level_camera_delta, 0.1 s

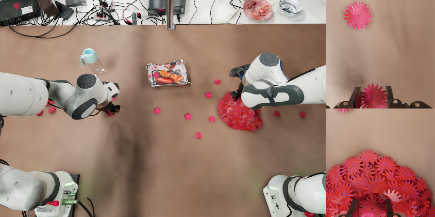R 372 1007 447, 0 100 0, 96 0 29, 35. L -301 1020 379, -1 100 2, 99 1 -13, 33. Camera 1070, -2 93 36, 100 2 0

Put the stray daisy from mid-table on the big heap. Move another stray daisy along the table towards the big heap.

R500500500500500500465 L589494487498497499467
